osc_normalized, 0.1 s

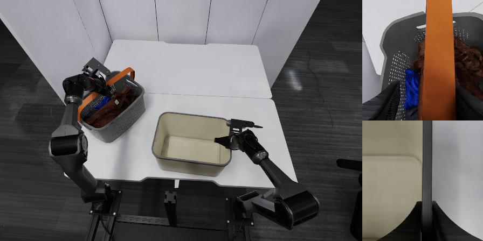R 250 -247 179, 40 2 -92, -8 -100 -5, 8. L 475 362 296, 69 -4 -72, -45 -80 -39, 50. Camera -190 -31 987, 57 2 -82, 5 -100 1

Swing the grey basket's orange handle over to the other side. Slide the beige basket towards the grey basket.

[0.000, 0.000, 0.000, 0.000, 0.000, 0.000, 1.00, 0.048, 0.070, 0.009, -0.067, 0.000, 0.083, 0.00]
